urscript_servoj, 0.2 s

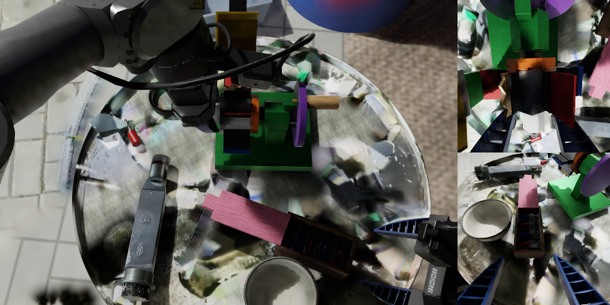R joints 2 -85 21 -125 67 -32 25, 288 -171 81, 26 72 -64, 94 -34 0, 74. L joints -102 38 -99 -53 -56 -67 -30, 497 71 109, 0 -23 -97, -100 -1 0, 48. Camera 126 34 797, 41 1 -91, 3 -100 0
servoj([0.0325, -1.4876, 0.3594, -2.1774, 1.1694, -0.5575, 0.4395]) # right
rq_move(71) # right
servoj([-1.7743, 0.6584, -1.7313, -0.9289, -0.9801, -1.1652, -0.5292]) # left
rq_move(136) # left

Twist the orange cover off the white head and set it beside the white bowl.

rq_move(69) # right
servoj([-1.7710, 0.6542, -1.7329, -0.9212, -0.9803, -1.1664, -0.5289]) # left
rq_move(146) # left
